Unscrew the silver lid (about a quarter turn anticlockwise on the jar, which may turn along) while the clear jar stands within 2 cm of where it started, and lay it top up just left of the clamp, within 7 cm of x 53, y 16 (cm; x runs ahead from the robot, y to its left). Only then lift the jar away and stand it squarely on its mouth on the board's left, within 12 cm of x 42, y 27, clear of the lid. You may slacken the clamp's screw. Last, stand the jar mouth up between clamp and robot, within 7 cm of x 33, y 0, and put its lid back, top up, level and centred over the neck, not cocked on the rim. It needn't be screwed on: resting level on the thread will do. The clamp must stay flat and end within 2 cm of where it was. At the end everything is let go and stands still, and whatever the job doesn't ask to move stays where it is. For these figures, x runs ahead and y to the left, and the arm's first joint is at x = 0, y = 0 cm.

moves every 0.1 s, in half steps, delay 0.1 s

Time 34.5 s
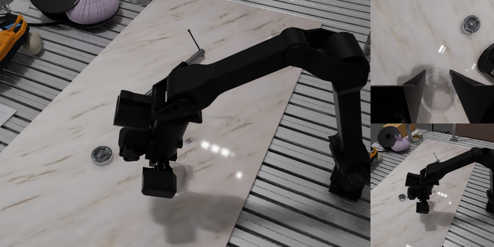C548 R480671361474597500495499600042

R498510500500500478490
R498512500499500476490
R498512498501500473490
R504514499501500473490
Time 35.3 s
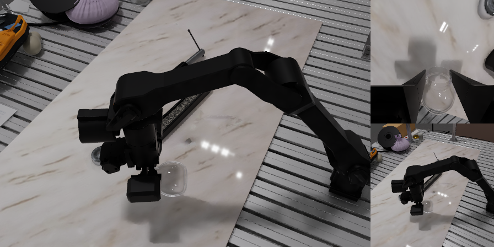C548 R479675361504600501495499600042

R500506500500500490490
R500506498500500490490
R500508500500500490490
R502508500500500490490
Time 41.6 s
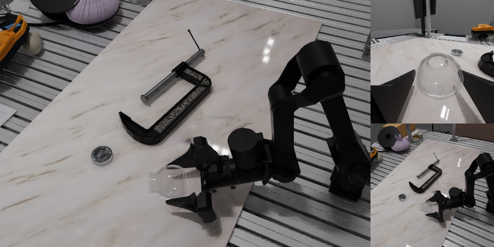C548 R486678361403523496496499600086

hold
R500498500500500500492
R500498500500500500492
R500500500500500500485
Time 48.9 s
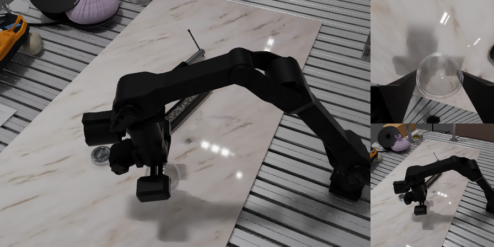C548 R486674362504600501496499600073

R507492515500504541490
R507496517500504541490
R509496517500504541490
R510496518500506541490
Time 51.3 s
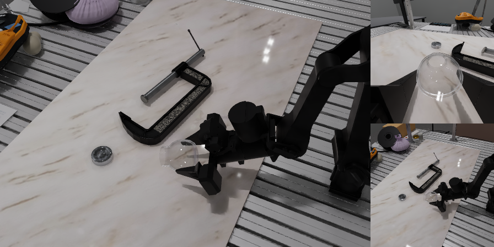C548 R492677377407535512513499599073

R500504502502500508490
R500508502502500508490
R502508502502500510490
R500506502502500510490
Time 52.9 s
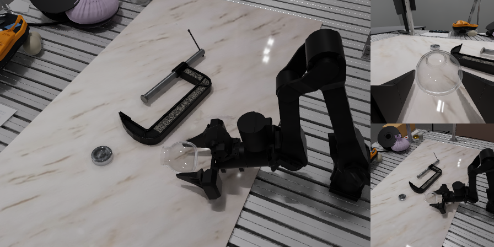C548 R492680378404527513514500599085

hold
hold
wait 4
R500500500498500490500
R502498500497500482500
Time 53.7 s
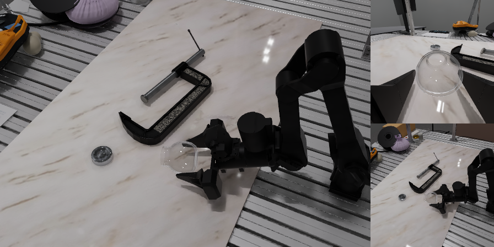C548 R492678378404526513514499599085

R504502497496500470500
R502502500495500462500
R500498500494500458500
R502498500494500458500
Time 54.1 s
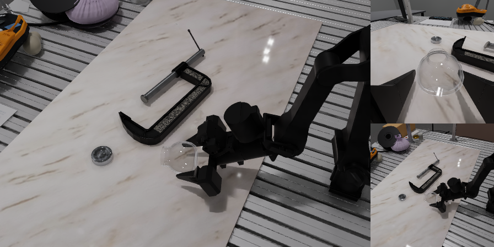C548 R493680378415551512513500599085

R504498499494500460500
R504498499494500458500
R504498499494500458500
R504498501494500458500
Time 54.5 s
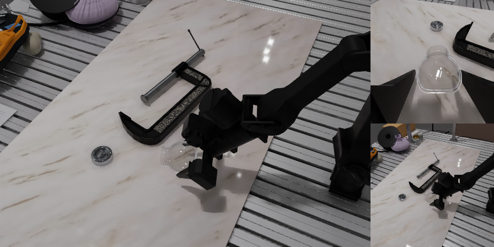C548 R494679378430571510513500599085

R504500501496500458500
R504500501496500458500
R504500499494500458500
R504500499494500458500
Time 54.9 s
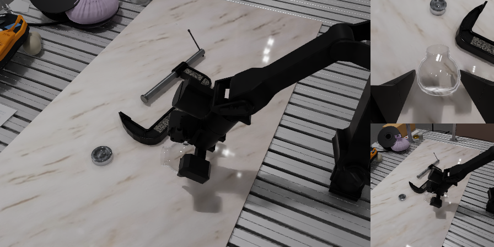C548 R495679378456590506513499599085

R506502499494500458500
R506500499494500458500
R506500499494500458500
R506500499494500458500
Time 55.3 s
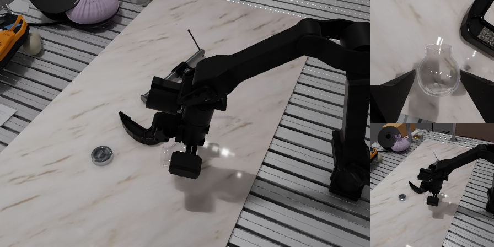C548 R496678377484599502513500599085

R506500499496500458500
R506498499496500458500
R506498501494502458500
R504498499494500458500
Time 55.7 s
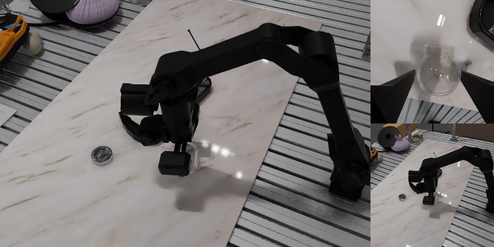C548 R497678377513599499512500599085

R504498499495500466500
R504500499497500474500
R504500499497500486500
hold
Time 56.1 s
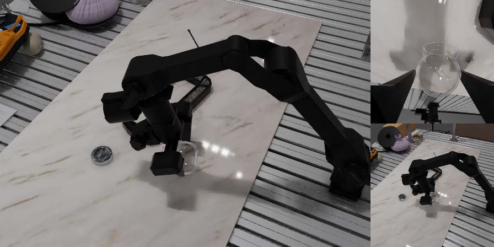C548 R497678377531595496512500599085

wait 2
R498504498
R496504501
R498504500
hold
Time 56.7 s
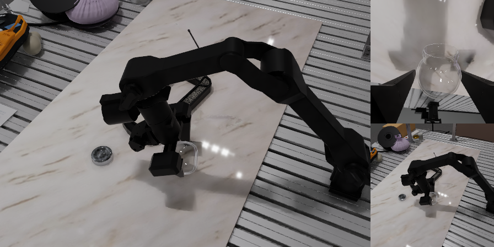C548 R497678377531595496512500599085

R500500500500500500492
R500500500500500500492
R500500500500500500485
R500500500500500500485
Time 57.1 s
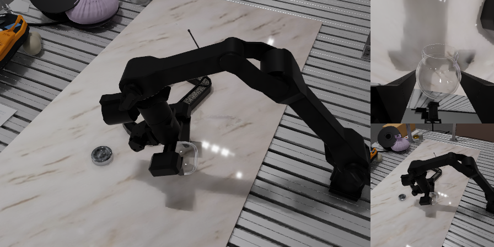C548 R497678377531595496512500599075

R500500500500500500485
R500500500500500500485
R500500500500500500492
R500500500500500500492
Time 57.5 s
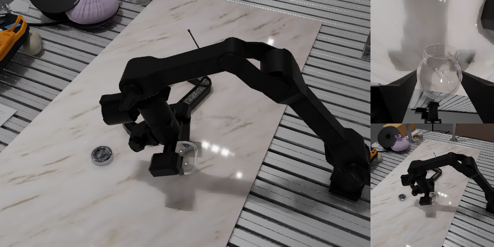C548 R497678377531595496512500599073

R500496502502502508492
R501492504503502516490
R501488506506502529490
R502484508505502538490
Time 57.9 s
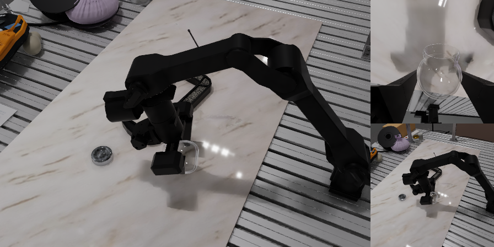C548 R498677378521598497513500599073

R504488511506504542490
R507492517508506541490
R512496518508506539490
R510496518508506539490
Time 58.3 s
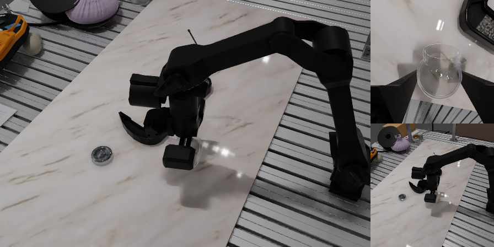C548 R498676380493600502516499599073

R508496519508506541490
R510498518508506541490
R510498518510506541490
R510498518510506539490
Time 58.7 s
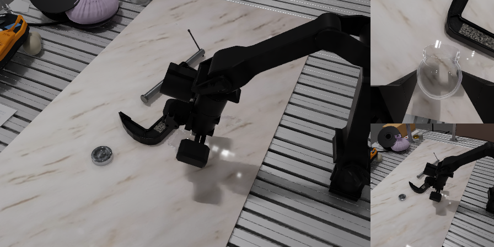C548 R500676384465593508521499598073

R509498517510506541490
R510498518510506541490
R512500518510506541490
R512500518510506539490
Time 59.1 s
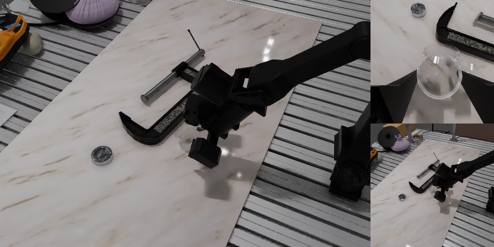C548 R502676388441579517526499597073

R512500518512506538490
R510498518512508540490
R509500517512506540490
R509502517512506538490
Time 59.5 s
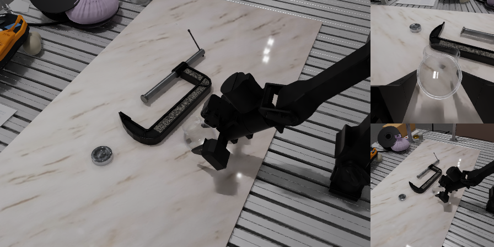C548 R503677392423559525530499595073

R507506513511504537490
R506510511511504535490
R505514507510504529490
R505514505509502525490
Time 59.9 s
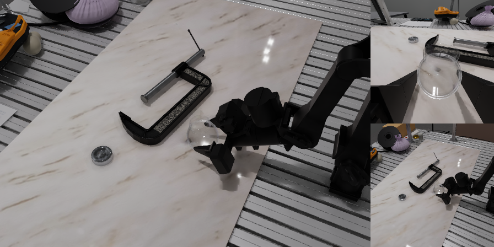C548 R504678394414540531533499594073

R502512502505500513490
R500508502
R500506500
hold
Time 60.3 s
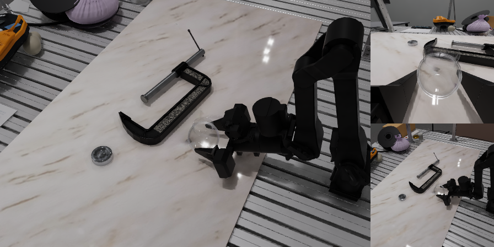C548 R504680395411531532534499594073

R500502500500500500514
R500502500500500500514
R500500500500500500511
hold
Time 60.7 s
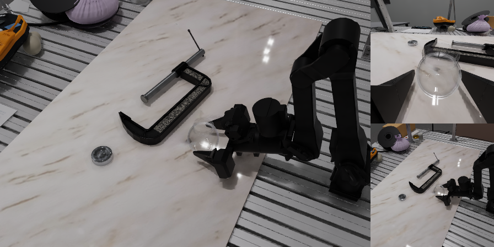C548 R504681395411531532534499594086

hold
hold
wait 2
R500490500496500493500
R500480500493500485500
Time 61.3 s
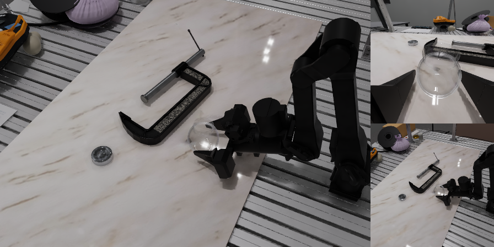C548 R503678395410530532534499594085

R502478500492500479500
R502474500491500477500
R502468500492500479500
R502476500495500483500
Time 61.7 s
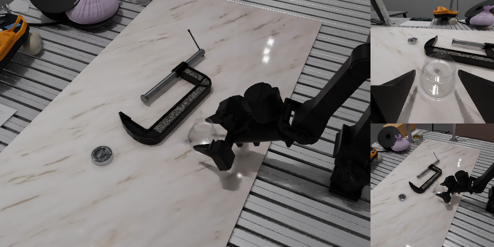C548 R505675394417548530534499594085

R502476500495500483500
R502474500494500481500
R502468500492500479500
R502474500495500483500
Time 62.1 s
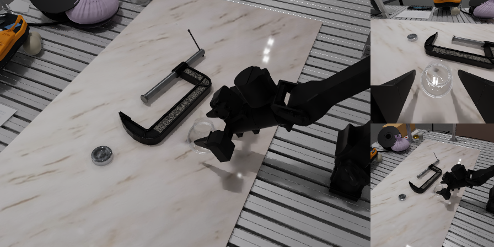C548 R505670394424559527533499594085

R500474500495500483500
R502476500494500479500
R502468500492500479500
R502476500492500481500
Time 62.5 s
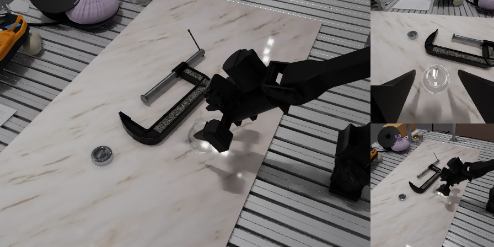C548 R505664394433570524533499594085

R502478500495500483500
R502478498495500483500
R502486500496500489500
R500492500
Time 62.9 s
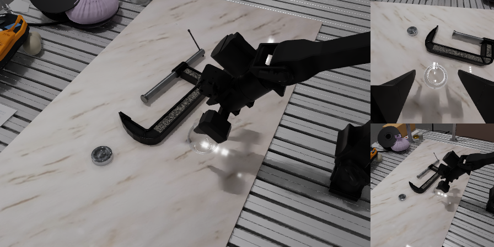C548 R506660393441578521533499594085

hold
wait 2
R494498501
R476494501
R452492503500496500500
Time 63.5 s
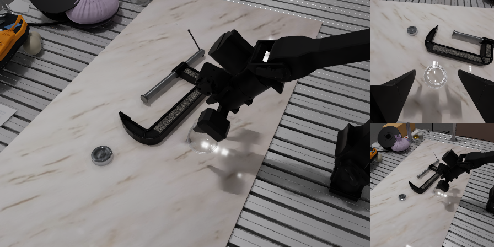C548 R504660394441578521533499595085

R425490503500490500500
R406494500500488500500
R389498495500486500500
R378510493500486500500
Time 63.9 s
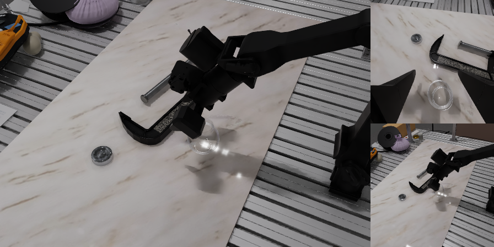C548 R486659394440578517526500597085

R374522490500486500500
R373534484500486500500
R378542481500486500500
R389548477500486502500
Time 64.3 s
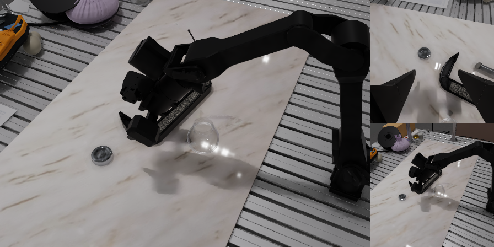C548 R462666391439579511516500599085

R404552476500488502500
R422550479500490500500
R444540483500492500500
R467524490
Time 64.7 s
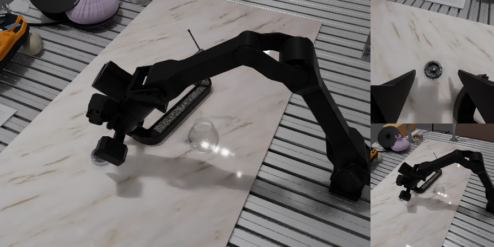C548 R446677386439579506509500600085

R487510494
hold
hold
hold
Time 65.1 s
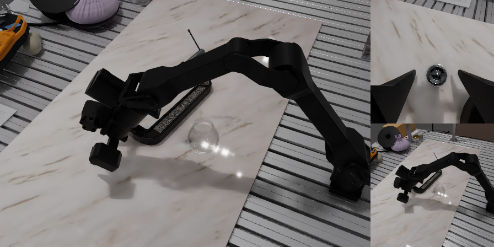C548 R444678386438579505508500600085

hold
R500510500500500500495
R498522500500500500495
R498530500500500500490
R500528500500500500490
R500516498500500500495
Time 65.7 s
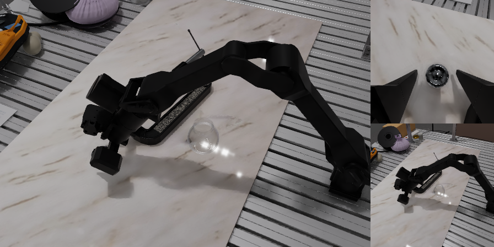C548 R444682386438578505508500600070

R500514500
R500518500500500498494
R502514500500500498492
R502506500
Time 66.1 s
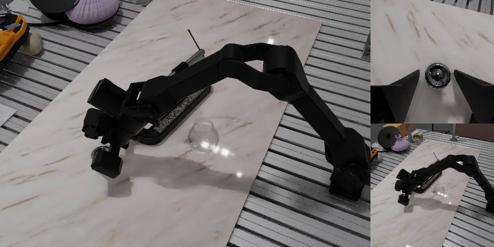C548 R444685386439579505508500600059

R500500500500500500505
R502502498500498500490
R500500502500500500495
R500502500500500500490
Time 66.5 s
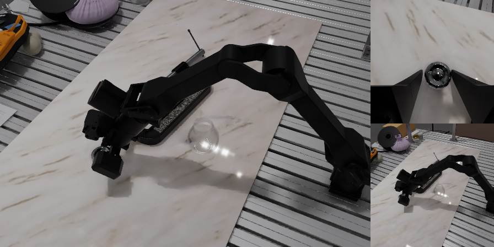C548 R444685386439579505508500600053

R500498500500500502490
R502500500500500500490
R500500500500500500490
R498500498500500500495
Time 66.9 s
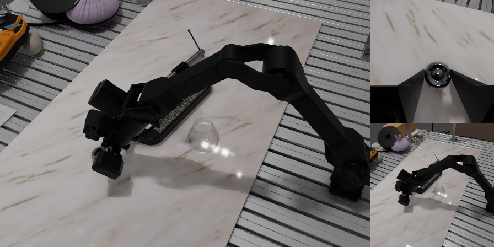C548 R444685386438579505508500600049

R500500502500500500490
R500500500500500500495
R500500498500500500495
R500490500500500500495
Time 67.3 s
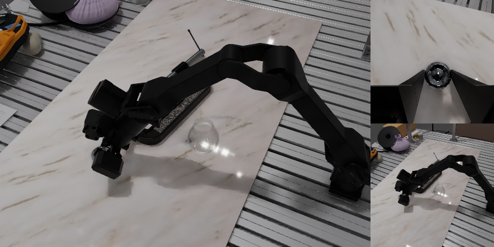C548 R444685386438579505508500600048

R502478500500500500505
R500472500
R498472500
R498472500
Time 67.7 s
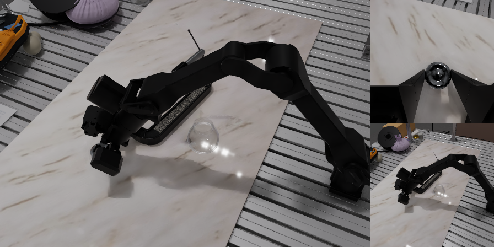C548 R444682386438579505508500600048

R498472502
R500486500
hold
hold
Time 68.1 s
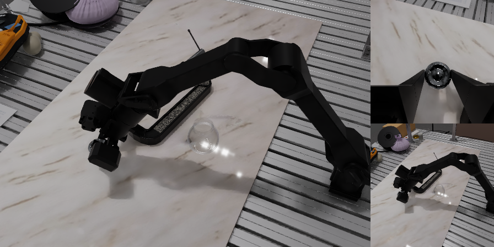C548 R444678386438579505508500600048

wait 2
R506494501
R520484508500504500500
R542468514500508500500
R565458518500510500500
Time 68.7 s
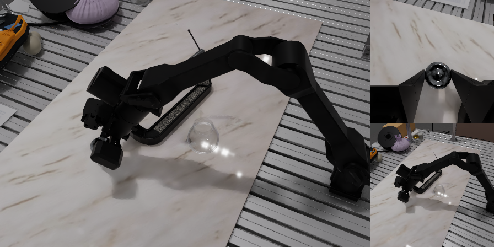C548 R447676386438579506509500600048

R586452522500514500500
R600452523500516500500
R612454521500516500500
R622464519500518500500
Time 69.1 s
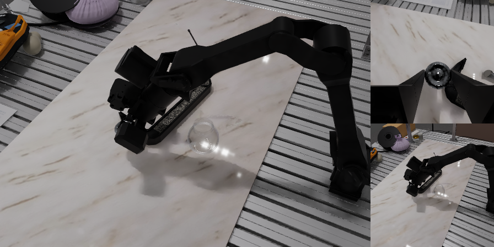C548 R464666391439578512519499598048

R625474514500518500500
R624484510500518500500
R615496506500516500500
R602504502500514500500
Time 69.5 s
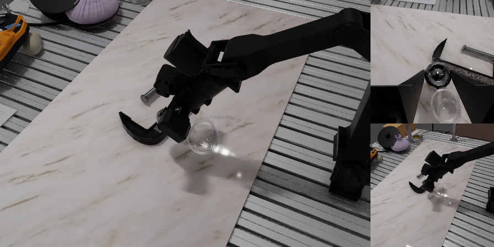C548 R491660394441578521532499595048

R584510500500512500500
R563510500500510500500
R539508501
R516502501
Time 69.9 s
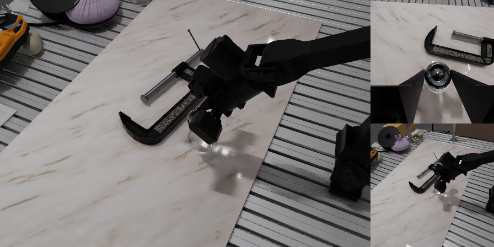C548 R504661394443578525538499592048

R504500501
hold
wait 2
R500504498
R500510498
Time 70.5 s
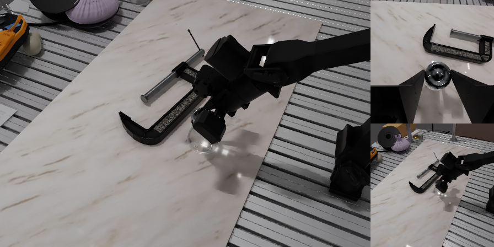C548 R505662394443578525539499592048

R500510500
R498510502
R498508500
R500510500
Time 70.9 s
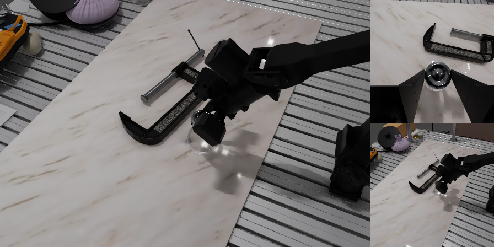C548 R504664394443578525538499592048

R500510500
R500510500
R502510500
R500510500
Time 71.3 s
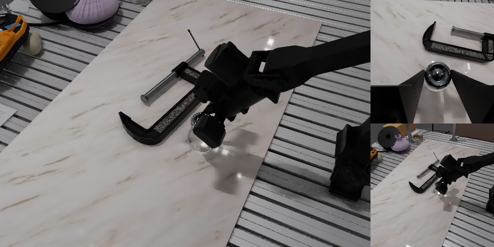C548 R505665394443578525538499592048

R500510500
R500510500
R498506500
hold
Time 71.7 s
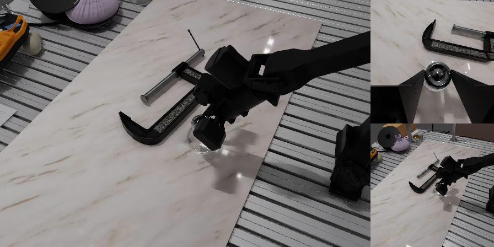C548 R505667394443578525538499592048

hold
R502500500498500500525
R500500500500500500525
R500502500500500500516
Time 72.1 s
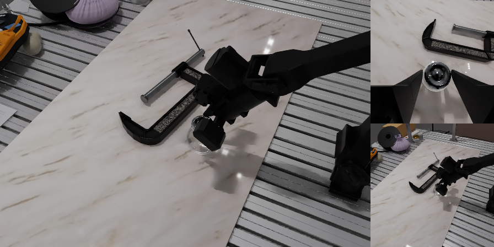C548 R505667394443578525538499592075

hold
hold
hold
hold
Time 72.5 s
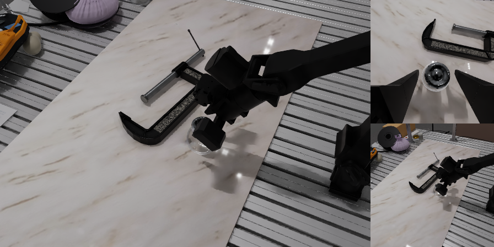C548 R505667394443578525539499592072

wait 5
R504488499500500500507
R509478496500500500507
R511472496
R511472494
R507480496
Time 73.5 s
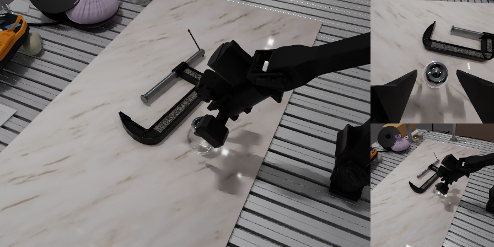C548 R507663393443578525538499592079

R507480496500500500507
R507476496500500500507
R509472496500500500505
R511472496
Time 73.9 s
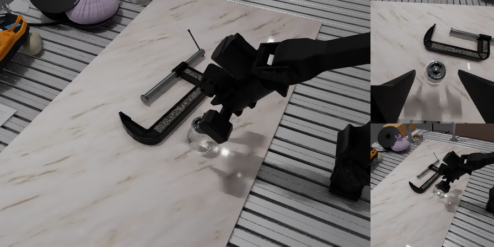C548 R508658392443578525538499592085

R507480496
R504492499
hold
hold
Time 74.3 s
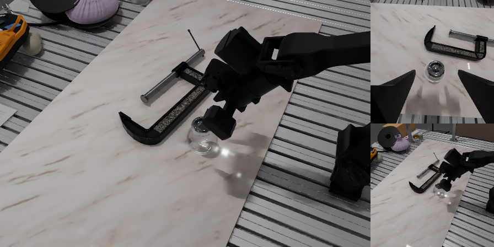C548 R509656392443578525538499592085

hold
hold
hold
hold
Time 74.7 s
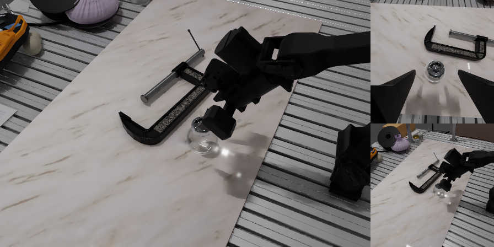C548 R509656392443578525538499592085

hold
hold
hold
hold
